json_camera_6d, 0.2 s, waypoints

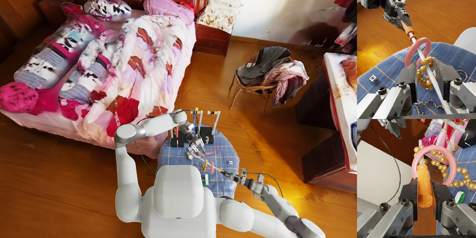R 282 345 1210, -90 -32 28, 27 9 96, 17. L 163 234 1209, 53 82 19, -78 57 -28, 21. Camera 1442, -1 -53 -84
{"right": {"position": [0.282, 0.345, 1.210], "rotation": [0.335, -0.942, 0.000, 0.267, 0.094, 0.959], "gripper": 0.017}, "left": {"position": [0.163, 0.234, 1.209], "rotation": [0.339, 0.000, -0.941, -0.776, 0.566, -0.279], "gripper": 0.021}}

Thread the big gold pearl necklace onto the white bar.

{"right": {"position": [0.282, 0.345, 1.210], "rotation": [0.334, -0.942, 0.000, 0.267, 0.094, 0.959], "gripper": 0.000}, "left": {"position": [0.151, 0.239, 1.206], "rotation": [0.350, -0.013, -0.937, -0.762, 0.578, -0.293], "gripper": 0.022}}
